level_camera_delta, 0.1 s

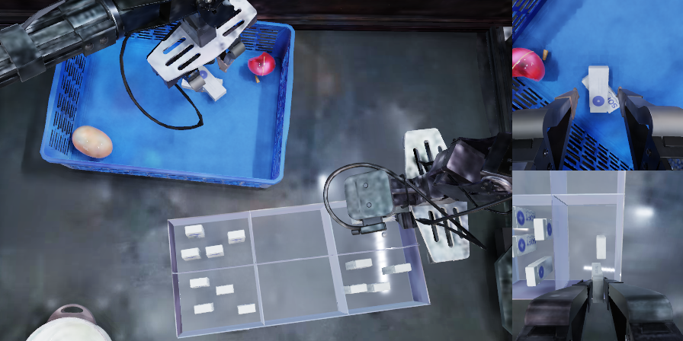R 215 637 109, -13 99 -2, -13 0 99, 8. L -38 677 314, 1 100 0, -75 0 -66, 39. Camera 729, 4 97 24, 100 -4 0

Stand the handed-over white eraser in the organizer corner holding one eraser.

R499524500501500501492 L499520501500500500502
